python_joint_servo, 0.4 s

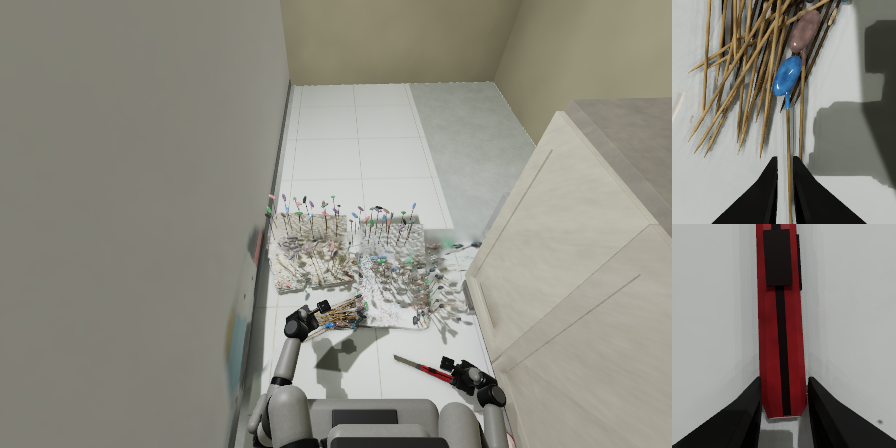R joints 38 35 27 -117 -32 6 -75, 281 -347 20, 16 31 -94, 90 -43 1, 29. L joints 4 22 -9 -106 -47 36 -76, 472 176 86, 17 -33 -93, -90 -44 -1, 10. Camera -42 72 1329, 64 1 -77, -1 -100 -2
right.servo_j([0.667, 0.609, 0.465, -2.036, -0.567, 0.106, -1.313])
right.gripper.move(0.029)
left.servo_j([0.071, 0.376, -0.153, -1.855, -0.822, 0.632, -1.328])
left.gripper.move(0.010)

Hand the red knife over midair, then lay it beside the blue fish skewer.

right.servo_j([0.709, 0.605, 0.500, -2.159, -0.547, 0.140, -1.366])
right.gripper.move(0.000)
left.servo_j([0.188, 0.469, -0.162, -2.100, -0.776, 0.554, -1.353])
left.gripper.move(0.060)
